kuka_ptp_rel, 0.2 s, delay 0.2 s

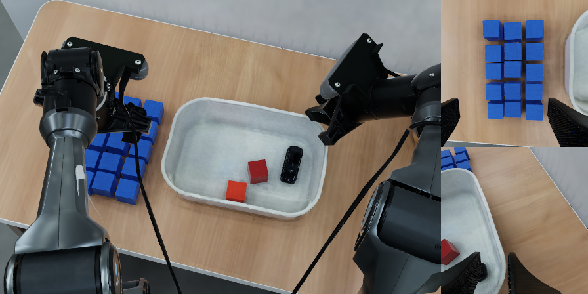R joints -11 107 -74 47 67 -97, 381 -56 116, 15 66 -73, 94 -34 -11, 28. L joints 19 76 -58 2 66 19, 244 256 150, 18 9 -98, 3 -100 -9, 90. Camera -115 -28 959, 41 11 -90, 26 -97 0

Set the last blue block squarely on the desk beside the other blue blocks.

R: PTP_REL {A1 -0.03, A2 0.35, A3 -0.11, A4 0.10, A5 0.04, A6 -0.02}
R: GRIP(28.7)
L: PTP_REL {A1 0.07, A2 -0.03, A3 -0.03, A4 -0.04, A5 0.05, A6 0.06}
L: GRIP(90.3)
